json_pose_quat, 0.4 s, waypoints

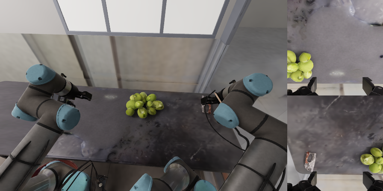R 379 -361 421, 49 0 -87, -1 100 0, 87. L 378 360 409, 46 -1 -89, 1 100 0, 88. Camera -102 -17 949, 70 4 -71, 6 -100 1
{"right": {"position": [0.379, -0.361, 0.421], "rotation": [0.254, -0.006, 0.967, -0.001], "gripper": 0.087}, "left": {"position": [0.378, 0.360, 0.409], "rotation": [0.235, 0.006, 0.972, -0.002], "gripper": 0.088}}

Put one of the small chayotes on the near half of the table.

{"right": {"position": [0.397, -0.359, 0.396], "rotation": [0.168, 0.096, 0.981, -0.016]}, "left": {"position": [0.401, 0.326, 0.388], "rotation": [0.215, 0.017, 0.976, -0.005], "gripper": 0.075}}
